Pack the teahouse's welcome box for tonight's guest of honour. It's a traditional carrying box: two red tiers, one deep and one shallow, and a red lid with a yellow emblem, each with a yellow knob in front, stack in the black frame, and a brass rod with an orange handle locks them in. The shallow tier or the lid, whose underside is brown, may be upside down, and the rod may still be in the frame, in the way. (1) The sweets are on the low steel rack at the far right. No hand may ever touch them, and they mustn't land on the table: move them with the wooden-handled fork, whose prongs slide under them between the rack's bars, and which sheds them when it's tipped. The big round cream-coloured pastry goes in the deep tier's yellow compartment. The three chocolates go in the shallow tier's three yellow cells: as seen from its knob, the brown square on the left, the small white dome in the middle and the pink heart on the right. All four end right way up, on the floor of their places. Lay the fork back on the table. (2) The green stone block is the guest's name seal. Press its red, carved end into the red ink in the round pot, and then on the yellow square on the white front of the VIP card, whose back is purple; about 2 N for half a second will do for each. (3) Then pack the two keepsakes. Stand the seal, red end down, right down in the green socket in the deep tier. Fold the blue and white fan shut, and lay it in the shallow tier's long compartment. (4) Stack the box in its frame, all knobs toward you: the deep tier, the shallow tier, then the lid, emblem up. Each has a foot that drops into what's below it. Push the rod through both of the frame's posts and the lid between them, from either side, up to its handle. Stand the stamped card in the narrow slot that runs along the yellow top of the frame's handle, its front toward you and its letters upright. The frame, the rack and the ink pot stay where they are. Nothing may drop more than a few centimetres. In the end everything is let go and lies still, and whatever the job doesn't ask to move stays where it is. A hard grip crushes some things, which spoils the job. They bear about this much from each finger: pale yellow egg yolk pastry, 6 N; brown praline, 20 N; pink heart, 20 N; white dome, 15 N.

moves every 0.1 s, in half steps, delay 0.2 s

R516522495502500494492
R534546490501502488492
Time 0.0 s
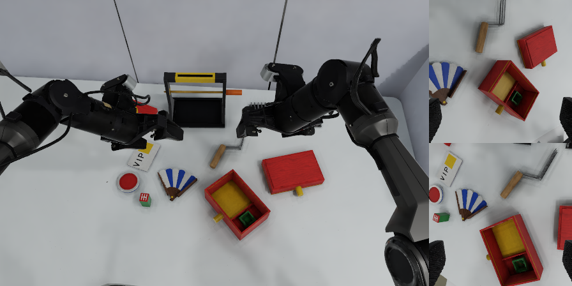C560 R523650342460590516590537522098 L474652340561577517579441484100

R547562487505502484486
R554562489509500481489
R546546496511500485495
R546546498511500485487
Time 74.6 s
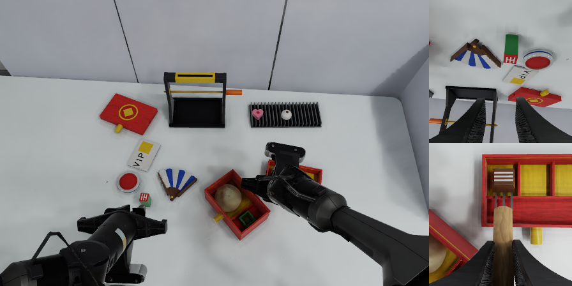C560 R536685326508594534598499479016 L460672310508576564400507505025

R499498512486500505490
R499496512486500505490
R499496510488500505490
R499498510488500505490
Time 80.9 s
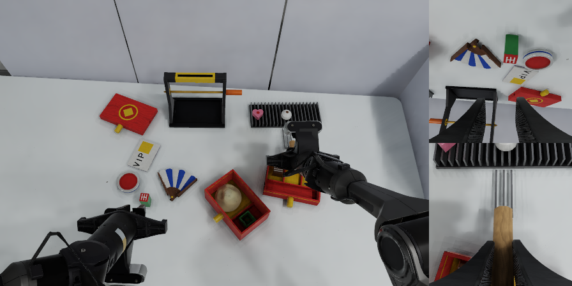C560 R550692353499581559600500501016 L460672310508576564400507505025

R504500508
R504500508
R504500506
hold
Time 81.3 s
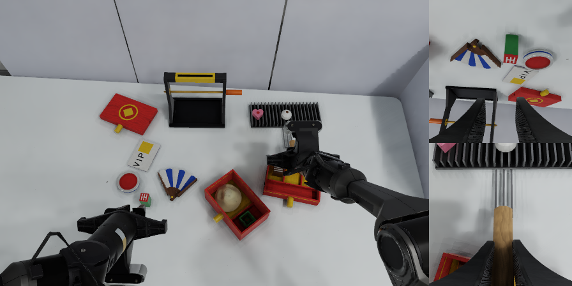C560 R550692354499581559600500501016 L460672310508576564400507505025

hold
hold
hold
hold
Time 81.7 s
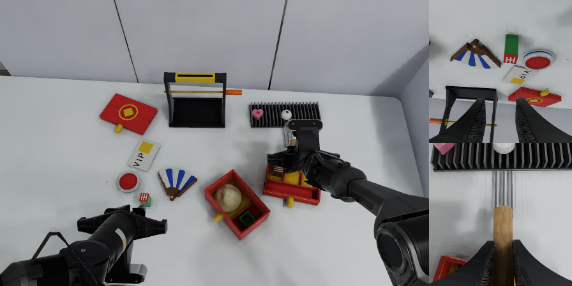C560 R550692354500581559600500501016 L460672310508576564400507505025

R500498502
R502498506
R502500508
R503500510
R502500508
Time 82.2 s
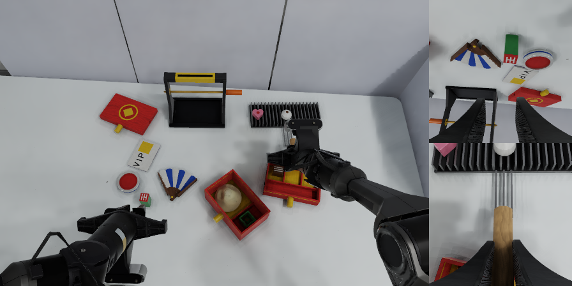C560 R550692355499581559600500501016 L460672310508576564400507505025

R502500508
R502500508
R502502504
hold
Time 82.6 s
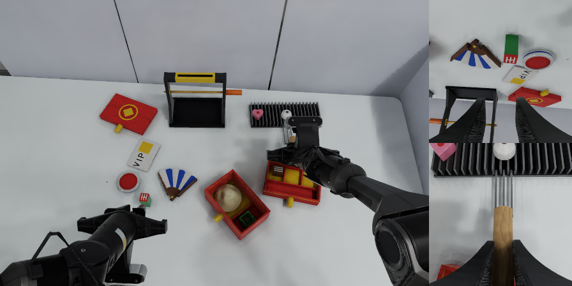C560 R550692356499581559600500501016 L460672310508576564400507505025

hold
hold
hold
hold
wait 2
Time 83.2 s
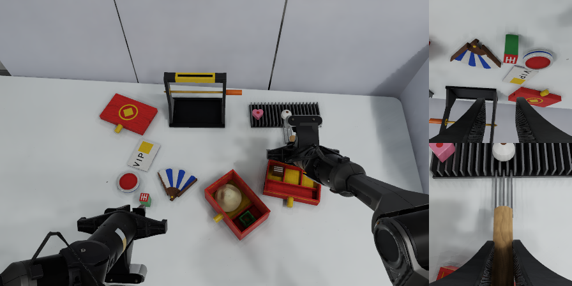C560 R550692357500581559600500501016 L460672310508576564400507505025

hold
R500500508
R501498518
R499498528502498498490
R500498530
R500498532
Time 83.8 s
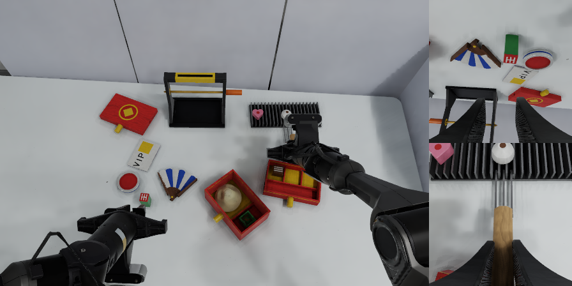C560 R550692359500581559600500501016 L460672310508576564400507505025

R500498534
R498498530
R497498526
R497498518
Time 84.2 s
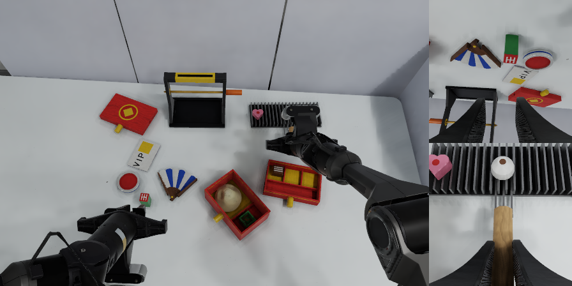C560 R550692365500581559600499501016 L460672310508576564400507505025

R499500514
R498500508
R498498504
R498492502
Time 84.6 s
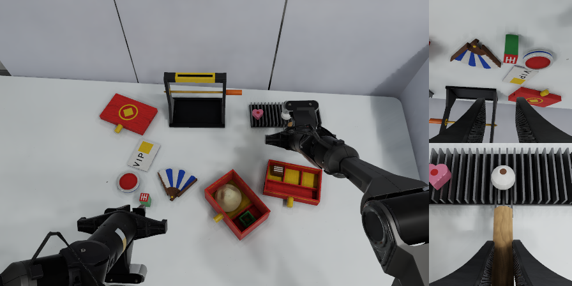C560 R550692367500581559600499501016 L460672310508576564400507505025

R498484502
R496474498504498502490
R494464496506498502490
R493454486508500502490
